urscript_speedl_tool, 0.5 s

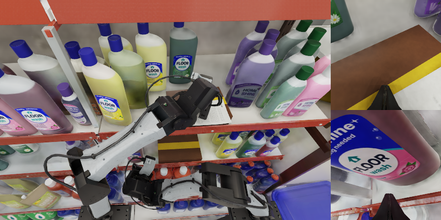R -132 766 277, -44 44 78, 75 66 5, 0. L 125 442 402, 35 52 78, 92 -2 -39, 0. Camera 821, 1 78 62, 100 -2 0

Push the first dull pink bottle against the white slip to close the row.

speedl(in_tool([0.013, 0.004, 0.040, 0.01, -0.01, -0.02]), a=5) # right
rq_move(255) # right
speedl(in_tool([0.000, 0.000, 0.001, 0.01, 0.00, -0.01]), a=5) # left
rq_move(254) # left
